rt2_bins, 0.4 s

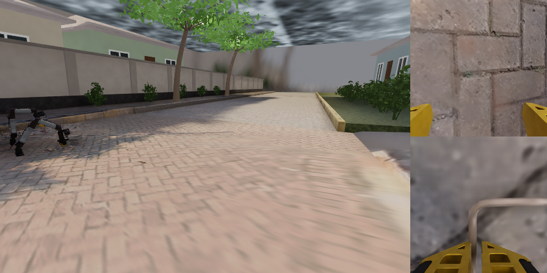R 432 -390 33, 11 8 -99, 44 -90 -2, 4. L 335 254 218, 23 -44 -87, -39 -86 34, 71. Camera -216 -3563 759, 69 69 -22, 71 -71 0

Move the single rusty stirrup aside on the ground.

0 125 128 123 128 129 128 203 128 128 128 128 128 128 60
